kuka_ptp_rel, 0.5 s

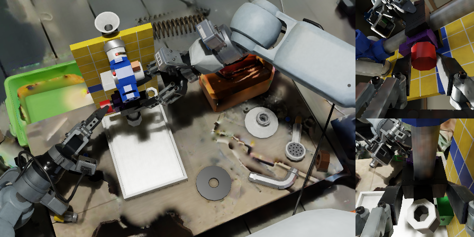R joints -19 43 -23 87 35 -13 -59, 489 -35 171, 6 87 -50, 100 -7 0, 50. L joints 30 -46 42 -70 73 -3 -62, 491 35 169, 35 -89 28, 56 -5 -83, 29. Camera 100 30 984, 35 -15 -92, -39 -92 0

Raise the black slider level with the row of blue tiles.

R: GRIP(8.0)
L: PTP_REL {A1 -0.03, A2 -0.08, A3 -0.01, A4 0.27, A5 0.01, A6 -0.02, A7 -0.04}
L: GRIP(39.4)
